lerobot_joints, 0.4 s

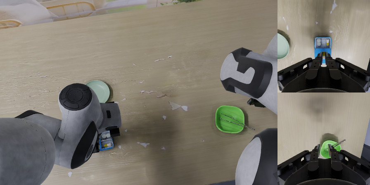R joints -36 -9 4 -156 1 147 12, 338 -433 133, 0 0 -100, -100 -1 0, 24. L joints -28 -2 1 -162 1 161 17, 326 54 65, 0 1 -100, -100 1 0, 8. Camera 48 -25 983, 40 -8 -91, -21 -98 0
{"right_j1.pos": -36.4, "right_j2.pos": -9.3, "right_j3.pos": 4.4, "right_j4.pos": -155.9, "right_j5.pos": 1.1, "right_j6.pos": 146.6, "right_j7.pos": 11.7, "right_grip.pos": 28, "left_j1.pos": -28.4, "left_j2.pos": -1.5, "left_j3.pos": 1.2, "left_j4.pos": -162.2, "left_j5.pos": 1.3, "left_j6.pos": 160.9, "left_j7.pos": 17.2, "left_grip.pos": 10}

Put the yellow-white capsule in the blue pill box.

{"right_j1.pos": -36.4, "right_j2.pos": -9.3, "right_j3.pos": 4.4, "right_j4.pos": -155.9, "right_j5.pos": 1.1, "right_j6.pos": 146.6, "right_j7.pos": 11.7, "right_grip.pos": 28, "left_j1.pos": -30.5, "left_j2.pos": 3.1, "left_j3.pos": -1.1, "left_j4.pos": -159.9, "left_j5.pos": -0.5, "left_j6.pos": 163.0, "left_j7.pos": 13.5, "left_grip.pos": 10}
